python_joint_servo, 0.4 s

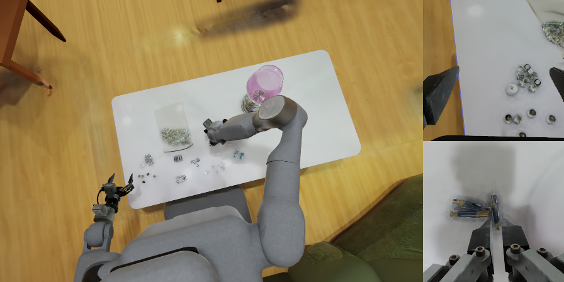R joints 16 63 -110 84 123 -24 24, 369 -167 21, 0 0 -100, 51 -86 0, 12. L joints 117 -54 -44 -114 -29 4 10, 294 335 183, 78 -20 -59, -24 -97 2, 88. Camera 193 -97 1232, 15 -3 -99, -23 -97 0
right.servo_j([0.272, 1.103, -1.915, 1.468, 2.146, -0.417, 0.422])
right.gripper.move(0.012)
left.servo_j([2.035, -0.950, -0.760, -1.988, -0.500, 0.075, 0.177])
left.gripper.move(0.088)

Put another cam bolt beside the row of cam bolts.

right.servo_j([0.263, 1.108, -1.917, 1.455, 2.143, -0.414, 0.417])
